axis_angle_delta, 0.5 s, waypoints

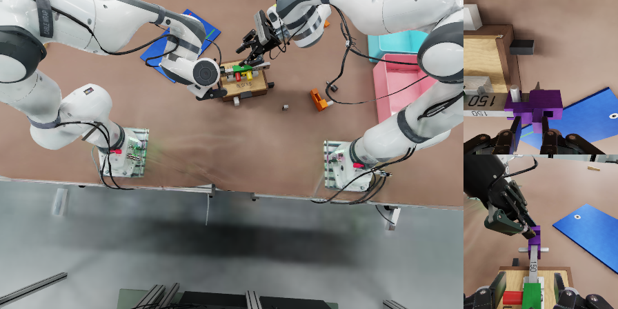R 346 6 202, -19 76 -62, 97 24 0, 57. L 299 136 157, 52 8 -85, -24 97 -5, 25. Camera -246 9 1035, 22 1 -98, 6 -100 0

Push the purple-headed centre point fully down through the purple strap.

right position: 0.0 0.0 0.0; rotation: 0.65 -0.76 0.01 0.4; gripper: 5.6
left position: 0.4 -0.3 -0.1; rotation: 0.70 -0.61 0.38 2.2; gripper: 2.5
